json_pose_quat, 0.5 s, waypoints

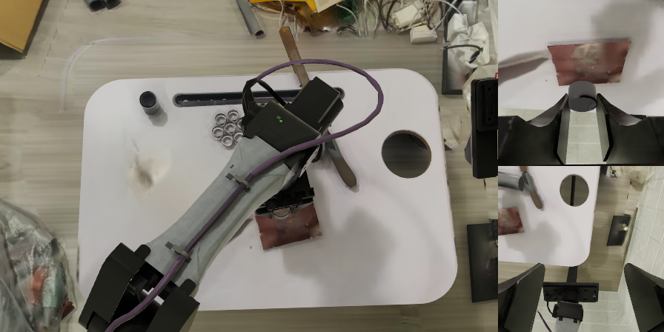R 278 -292 301, 47 1 -88, 2 -100 0, 87. L 277 -42 68, 1 -2 -100, 10 -99 2, 29. Camera 119 23 930, 25 -3 -97, -10 -99 0
{"right": {"position": [0.278, -0.292, 0.301], "rotation": [0.005, -0.970, -0.010, -0.241], "gripper": 0.087}, "left": {"position": [0.277, -0.042, 0.068], "rotation": [0.009, 0.999, 0.050, 0.006], "gripper": 0.029}}

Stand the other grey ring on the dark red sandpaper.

{"left": {"position": [0.276, -0.048, 0.044], "rotation": [-0.003, 0.999, 0.044, 0.001], "gripper": 0.016}}
